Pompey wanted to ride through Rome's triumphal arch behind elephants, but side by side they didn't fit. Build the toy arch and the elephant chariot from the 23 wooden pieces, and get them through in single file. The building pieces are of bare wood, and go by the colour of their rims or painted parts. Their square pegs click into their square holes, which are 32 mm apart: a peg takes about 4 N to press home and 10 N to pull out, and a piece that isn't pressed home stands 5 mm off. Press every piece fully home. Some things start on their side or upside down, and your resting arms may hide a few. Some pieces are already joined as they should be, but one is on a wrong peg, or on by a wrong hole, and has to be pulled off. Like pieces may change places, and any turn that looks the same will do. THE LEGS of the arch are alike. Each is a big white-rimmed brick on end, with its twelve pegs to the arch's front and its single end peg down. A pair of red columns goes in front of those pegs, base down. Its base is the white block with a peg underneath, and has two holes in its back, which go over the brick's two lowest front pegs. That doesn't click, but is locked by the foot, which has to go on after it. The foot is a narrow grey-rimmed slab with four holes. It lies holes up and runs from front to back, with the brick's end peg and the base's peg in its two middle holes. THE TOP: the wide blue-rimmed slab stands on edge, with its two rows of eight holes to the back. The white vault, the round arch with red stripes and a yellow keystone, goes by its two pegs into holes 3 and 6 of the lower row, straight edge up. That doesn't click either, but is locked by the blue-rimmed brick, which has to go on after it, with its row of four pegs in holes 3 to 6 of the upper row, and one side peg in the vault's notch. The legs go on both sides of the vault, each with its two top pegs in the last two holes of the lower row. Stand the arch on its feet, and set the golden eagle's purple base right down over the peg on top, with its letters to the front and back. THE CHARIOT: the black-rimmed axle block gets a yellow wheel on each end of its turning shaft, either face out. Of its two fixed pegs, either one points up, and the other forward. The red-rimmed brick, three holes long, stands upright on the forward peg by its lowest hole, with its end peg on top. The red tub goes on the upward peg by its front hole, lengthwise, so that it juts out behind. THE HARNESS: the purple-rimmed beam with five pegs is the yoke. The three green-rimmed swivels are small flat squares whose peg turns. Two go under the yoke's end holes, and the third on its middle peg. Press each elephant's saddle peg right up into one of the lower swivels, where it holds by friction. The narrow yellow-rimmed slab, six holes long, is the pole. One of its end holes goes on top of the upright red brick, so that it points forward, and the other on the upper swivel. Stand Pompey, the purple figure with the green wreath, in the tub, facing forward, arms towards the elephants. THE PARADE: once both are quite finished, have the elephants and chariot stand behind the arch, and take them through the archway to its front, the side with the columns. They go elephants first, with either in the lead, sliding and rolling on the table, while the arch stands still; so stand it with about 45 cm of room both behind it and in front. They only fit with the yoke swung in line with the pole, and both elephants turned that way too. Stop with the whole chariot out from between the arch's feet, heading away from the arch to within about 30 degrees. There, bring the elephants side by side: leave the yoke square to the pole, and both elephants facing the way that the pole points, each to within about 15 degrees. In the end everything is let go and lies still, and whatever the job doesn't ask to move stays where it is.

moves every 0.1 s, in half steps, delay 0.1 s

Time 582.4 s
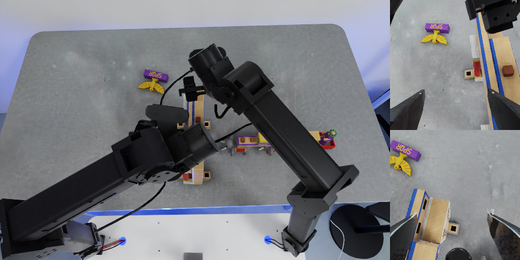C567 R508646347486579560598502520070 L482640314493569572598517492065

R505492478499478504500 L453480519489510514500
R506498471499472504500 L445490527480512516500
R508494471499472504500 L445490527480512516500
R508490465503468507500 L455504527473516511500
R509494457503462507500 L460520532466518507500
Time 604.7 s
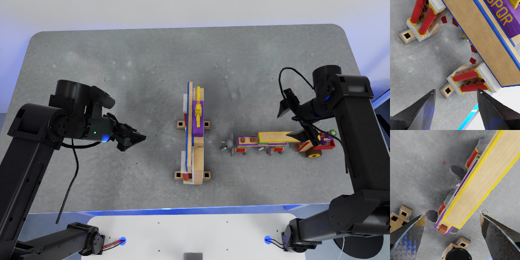C567 R565673327470595511539522410054 L463652311567572516564454439043

R538516486474542497500 L480514490526538483500
R538518484474542497500 L480514490529536480500
R532530484476540497500 L479512491531532478500
R526540485478534497500 L483508494534528477500
R517534487482522496500 L491500494522518482500
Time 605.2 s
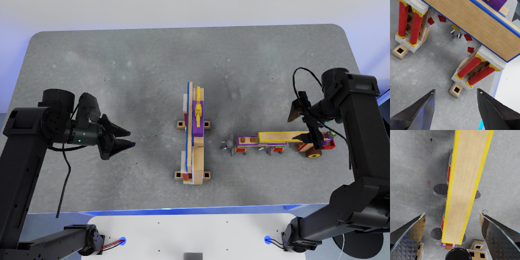C567 R572678325472596504509506401054 L456657311579561512541463416043

R510518490489512496500 L491500494524516483500
R506506493495504497500 L485500495531514480500
R506504493495502497500 L489500496522510482500
R506502493 L493494496522508482500
R506502491 L490494498524508483500
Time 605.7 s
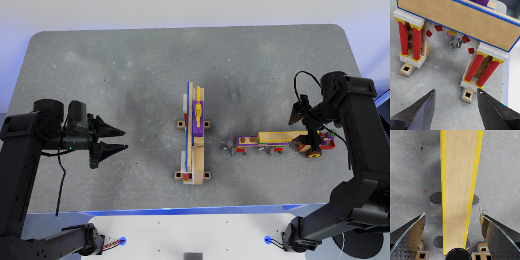C567 R573680325472596502502502400054 L452658311586549515529478407043

R506502491495500497500 L488496497524506483500
R506502493 L490494498524504485500
R503502497 L490494498521502486500
L488494497521500486500
L490492498519500486500
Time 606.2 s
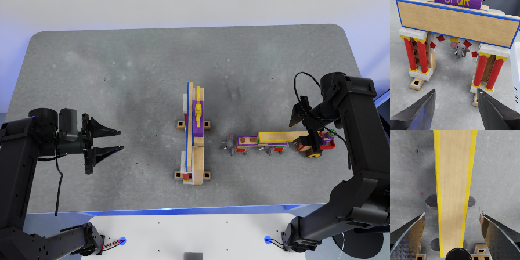C567 R574681324473596499502500400054 L449659311590538521525494403043

L497492497510500490500
L503490497504500493500
L505494497497500493500
L503492497497500493500
L503492497497500493500
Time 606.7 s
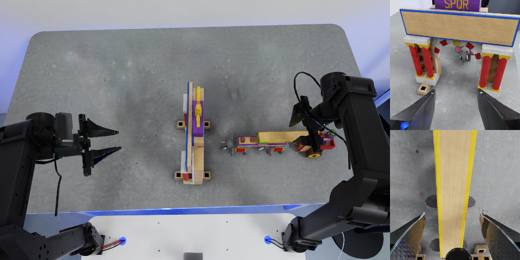C567 R574681323474596499502500400054 L448659311591534523524501403043

L503492497497500493500
L502494498
hold
hold
hold
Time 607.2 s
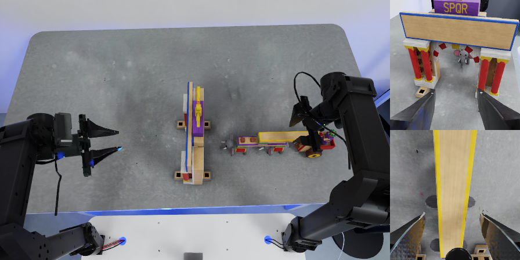C567 R574681323474596499502500400054 L448658311592532523524500403043

hold
R498506500
R496514501
R492532500
R487544501
R485550503502502498500
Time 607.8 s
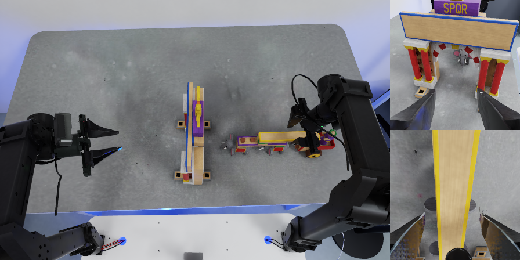C567 R573685323474596499503499400054 L448658311592532523524499403043

R487544503
R491532504
R493526505
R493524503
R494524501
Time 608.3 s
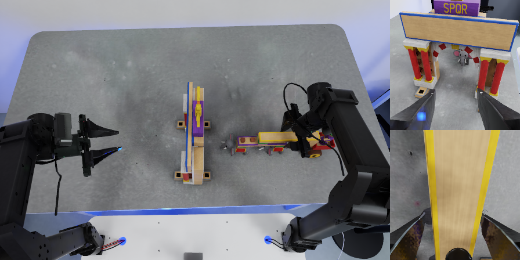C567 R570693324474597500502501400054 L448658311592532523524499403043

R496516499
R496514499
R496516499
R496518499
R496518499
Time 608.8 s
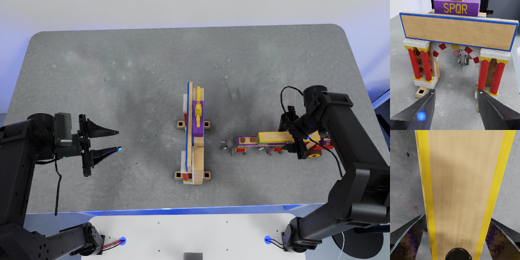C567 R569696324474597500502501400054 L448658311592532523524499403043

R496514499
R498510500
R498506500
R498504498
R498504498
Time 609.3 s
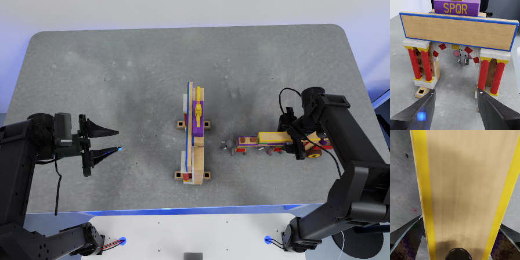C567 R569698324474597500502501400054 L448658311592532523524499403043

R498504498
R498504498
hold
hold
R500500500500500500460
R500500500500500500460
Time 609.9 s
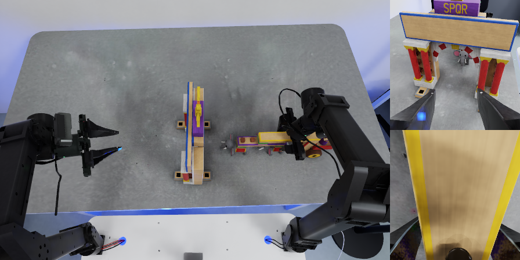C567 R569699324474597500502501400048 L448658311592532523524499403043

R500500500500500500460
R500500500500500500471
R500500500500500500471
R500500500500500500471
R496498499499500504490
R492496500499500506490
R480496498499502506490
R470496498499502506490
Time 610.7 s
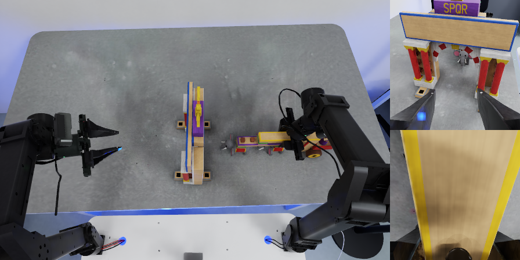C567 R569699324474597500501500400031 L448658311592532523524499403043

R454496496501504506490
R446496497501504506490
R442496496501504506490
R446496497498504508490
R452498496498502508490
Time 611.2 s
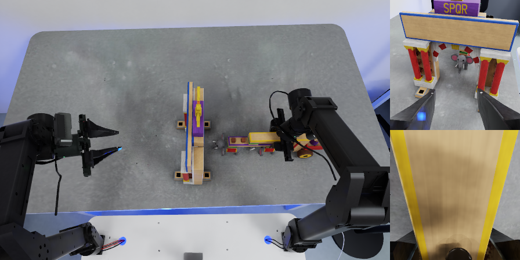C567 R560699323475597501500501400031 L448658311592532523524499403043

R468496497499502506490
R472496496499502506490
R472496496499502506490
R472496496499500506490
R472496496499500506490
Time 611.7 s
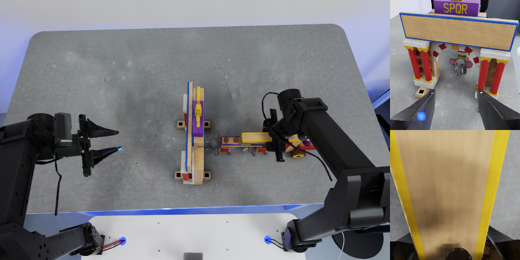C567 R555699323475597501498501400031 L448658311592532523524499403043

R474496497499500506490
R474496497498500508490
R474496497498502508490
R478496497499502506490
R482496498501500506490
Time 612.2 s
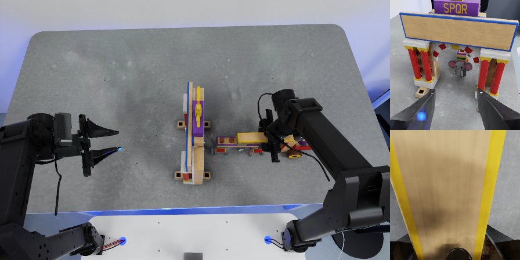C567 R551699322475597501498500400031 L448658311592532523524499403043

R488496497499500506490
R490496498499500506490
R490496498499498506490
R490496498498500508490
R490496498499500506490
R490498498499498506490
R492498498
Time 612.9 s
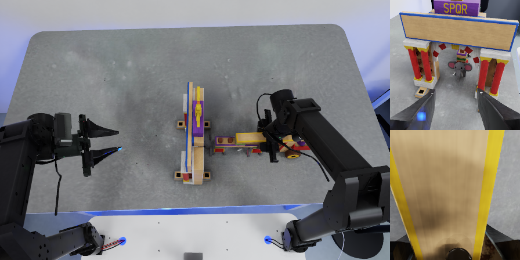C567 R550698322474597501497500400031 L448658311592532523524499403043

R494498499
R496498499
hold
hold
hold
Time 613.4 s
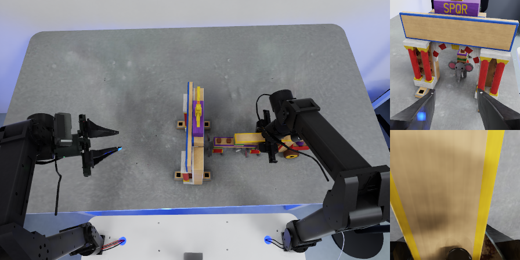C567 R549698322472596500498499400031 L448658311592532523524499403043

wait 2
R493500503
R483500503501500494490
R465500503
R452500504
R450500506
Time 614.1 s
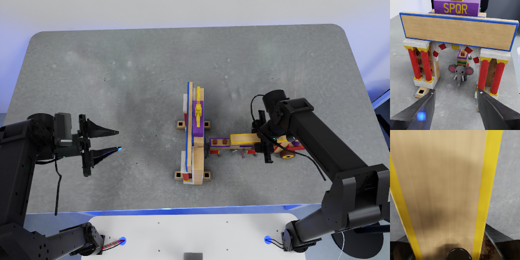C567 R545698321474596499500499400031 L448658311592532523524499403043

R451500508
R451500508
R449498508
R449498508
R451500508
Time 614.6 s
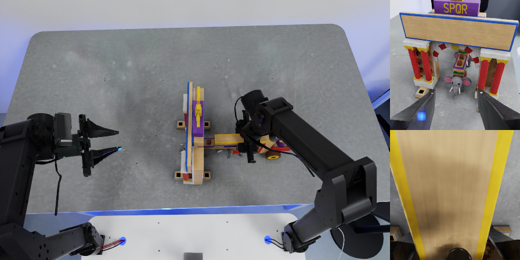C567 R532698321474596499500499400031 L448658311592532523524499403043

R455500509
R459500508502506500490
R465500509
R470498508
R480498508
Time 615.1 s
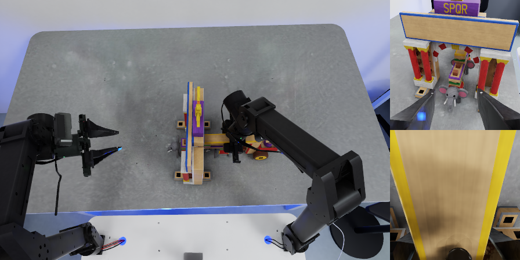C567 R522698322473596499499499400031 L448658311592532523524499403043

R484500507
R484500507
R484500509
R484500507
R486500507
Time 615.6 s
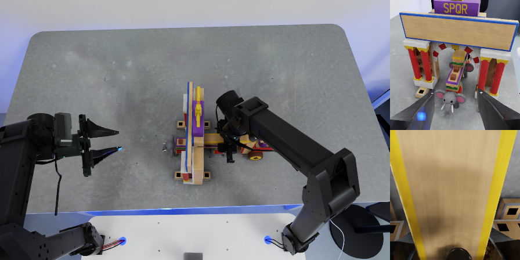C567 R518698322473596499498498400031 L448658311592532523524499403043

R484502507503502497490
R490502508
R496502507
R503502507
R503502507
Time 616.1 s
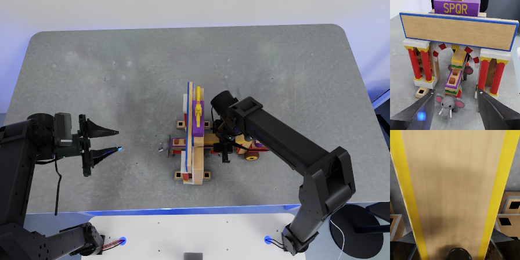C567 R515698322473596499499499400031 L448658311592532523524499403043

R503500507
R503502507
R503502507
R503502505
R503502505
R503502505
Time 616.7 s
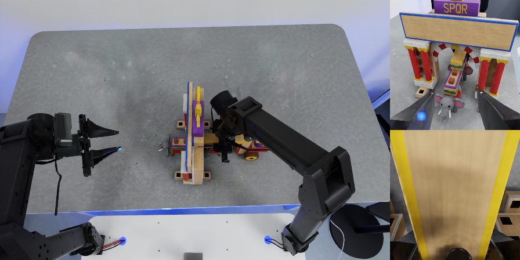C567 R514698322474596499498499400031 L448658311592532523524499403043

R503500503
R503500503
R503500503
R503502503
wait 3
R502500500500500498522 L506506501497502505510
R502500500500500498522 L510512502494506509510
R500500500500500500519 L519528506491514521506
R496500491 L527538510488518528500
R500488490 L532546515489518534500
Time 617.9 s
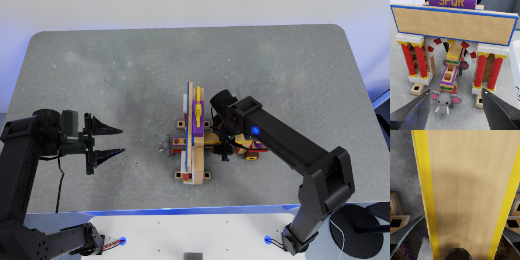C567 R515698324476597502497502400051 L451661311591539516518497402052

R504476491 L531548517488516536500
R509458494 L534548522492516539500
R511448494 L536546524494514540500
R518436492 L539546527498512538500
R521430490 L541544529500508539500
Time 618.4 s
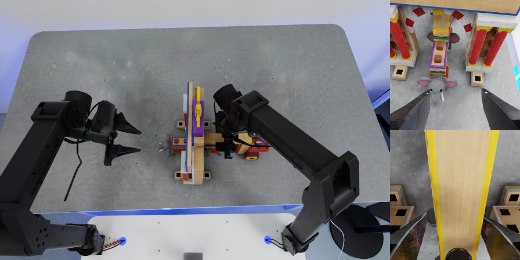C567 R517690324475597502496501400052 L460671315578563498504493400052

R514452491 L526530524500504527500
R512452490 L529526527505502526500
R514448491 L537530526506502528500
R514452493 L540528525507502526500
R510464490 L530524523506498518500
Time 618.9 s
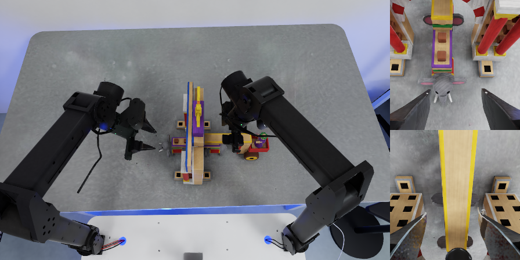C567 R520677324474597502496501400052 L469679319561579494498494400052

R506472489 L524522520507498514500
R506476491 L523520517506498509500
R506480493 L521516515507498508500
R503482495 L516512514505498505500
R503486495 L514512513505498505500
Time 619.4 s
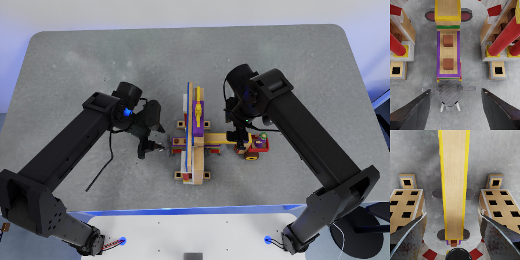C567 R522671323475597502497501400052 L474684321554584497498497400052

R503488495 L512512511505498505500
R503488495 L514510511505498505500
R501488494 L512512511503498505500
R499492494 L510510510
R499496496 L506504509
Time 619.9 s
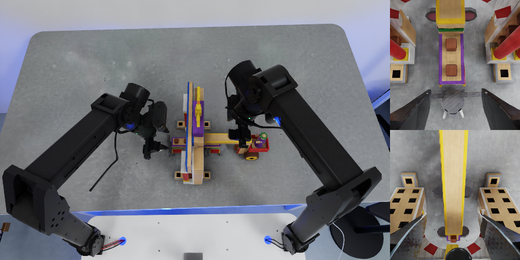C567 R523668323475597502497501400052 L477687322551586497498498400052

R499498496 L504500509
R499498496 L502500509
R499498496 L502500509
R499500496 L502498509
L503498507
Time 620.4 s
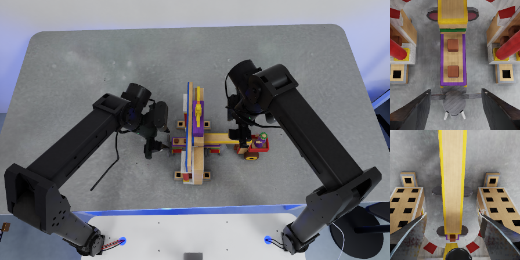C567 R523668323474597501497500400052 L477687322550586498498499400052

hold
hold
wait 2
L504508499
L508514500
L518528500
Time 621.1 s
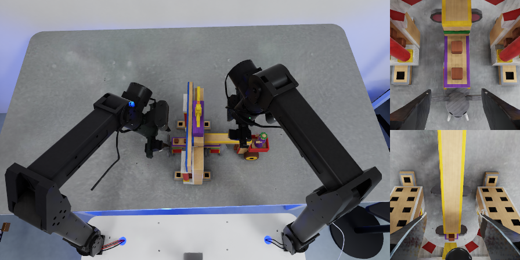C567 R523668323474597501497500400052 L478687323551586500499500400052

L521538498
L517532497
L513526499
L511524498
L509526496
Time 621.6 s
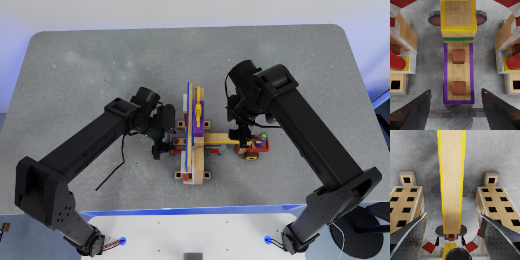C567 R523668323474597501497500400052 L482693323551586500498500400052

L505518497
L504516499
L505516497
L507520495
L507520495
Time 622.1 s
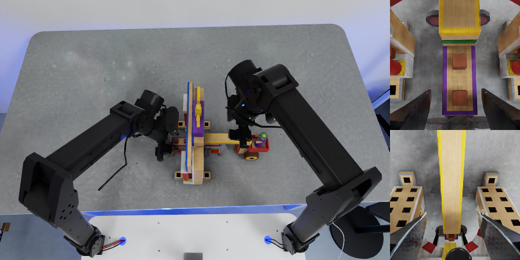C567 R523668323474597501497500400052 L484696323551586500499501400052

L505516497
L500510498
L498508498
L497506495
L497506495
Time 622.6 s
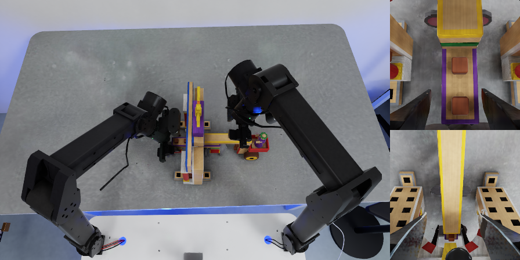C567 R523668322474597501497500400052 L485698323550586500499500400052

L497506495
L497504497
L498502498
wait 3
L498500500500502500460
L500500500500502500460
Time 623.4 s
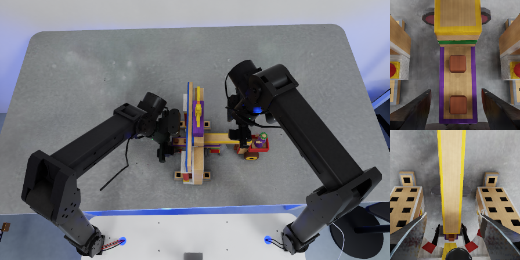C567 R523668322474597501497500400052 L485698323550586499499500400046

L500500498500500500461
L500500500500500498470
L500500500500500498470
L500500500500500500470
L496500499500502498490
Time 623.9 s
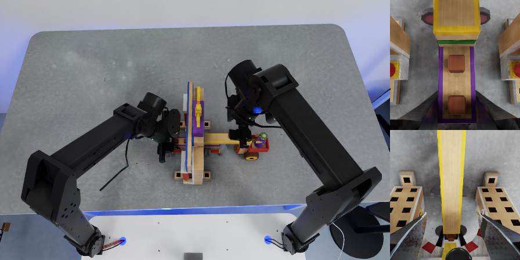C567 R523668322474597501497500400052 L485699323550586499498500400031

L488498499
L480498500
L469500502
L457500501
L451500502
L449500501
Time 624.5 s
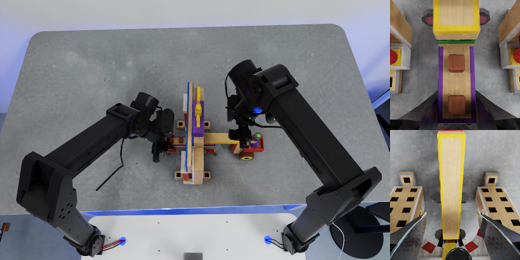C567 R523668322474597501497500400052 L480698323552586499498500400031

L455500501
L461500500
L476500499
L480500500
L480498498
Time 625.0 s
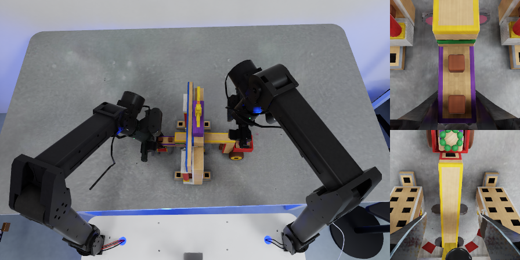C567 R523668322474597501497500400052 L472698324552585499498500400031

L476500499
L478500499
L480498500
L478500497
L482500498
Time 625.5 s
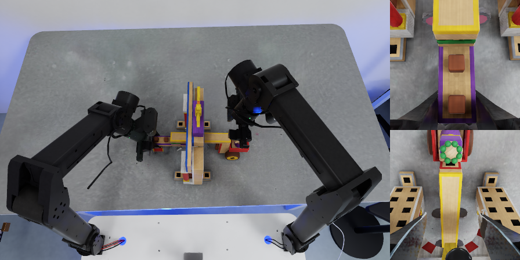C567 R523668322474597501497500400052 L468698324552585499498500400031

L488500497
L492500498
L495500497
L495498497
L494498499
L494500499
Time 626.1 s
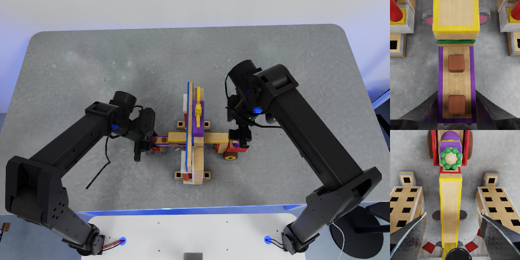C567 R523668322474597501498500400052 L467698324552585499498500400031

L497500497
hold
hold
hold
hold
L487500501
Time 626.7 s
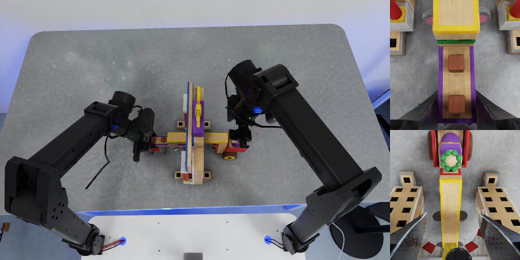C567 R523668322474597501498500400052 L466698324552586499498500400031

L473500500
L459500501
L454500503
L448500503
L444500504500502500490
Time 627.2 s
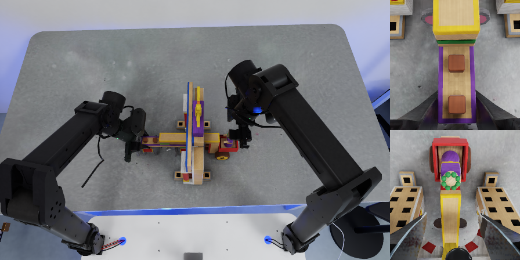C567 R523668322474597501498500400052 L459698324551586498497500400031

L438500505
L436500505
L433500506
L433500506
L435500509
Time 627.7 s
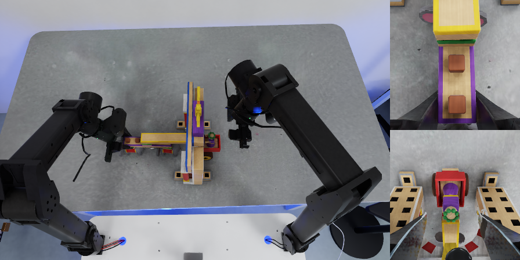C567 R523668322474597501498500400052 L444698324551586498497499400031

L435500507
L433500506
L433500506
L434500504
L434500500
